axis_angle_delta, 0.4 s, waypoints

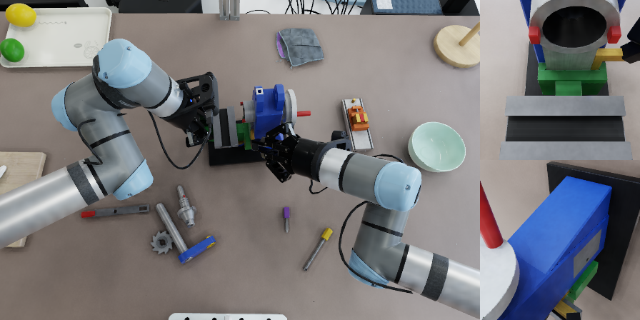R 480 -69 131, 45 70 -56, -76 -2 -64, 14. L 535 50 87, 4 -39 -92, -100 -9 0, 27. Camera 211 -16 774, 34 -2 -94, 0 -100 1

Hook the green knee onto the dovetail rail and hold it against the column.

right position: 0.0 0.0 -0.8; rotation: -0.96 -0.19 -0.19 0.1; gripper: 0.0
left position: 0.0 0.0 0.0; gripper: 0.0
